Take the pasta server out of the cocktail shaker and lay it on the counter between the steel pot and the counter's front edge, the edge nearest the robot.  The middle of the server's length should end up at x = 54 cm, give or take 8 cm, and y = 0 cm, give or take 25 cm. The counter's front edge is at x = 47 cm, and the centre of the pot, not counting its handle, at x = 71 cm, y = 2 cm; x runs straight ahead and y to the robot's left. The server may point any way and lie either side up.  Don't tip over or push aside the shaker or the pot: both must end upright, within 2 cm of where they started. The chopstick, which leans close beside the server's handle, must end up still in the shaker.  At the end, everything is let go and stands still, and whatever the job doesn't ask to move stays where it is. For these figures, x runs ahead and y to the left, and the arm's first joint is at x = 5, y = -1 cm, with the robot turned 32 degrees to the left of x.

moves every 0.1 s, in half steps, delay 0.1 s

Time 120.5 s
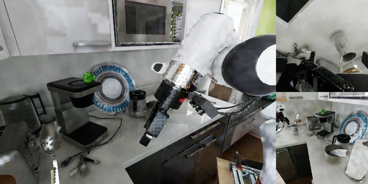C521 R500566332450586492483482403087e651506326

R401488499512482521500
R391486499513480525500
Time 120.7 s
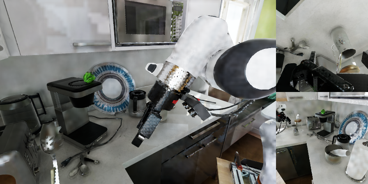C521 R493565332446584493488484402087e646505327

R414490499511484518500
R410494499511482523500
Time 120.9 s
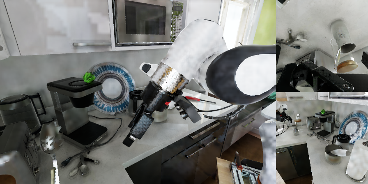C521 R487565332442581493493486401087e642504328

R403496501512480527500
R405494500512480527500
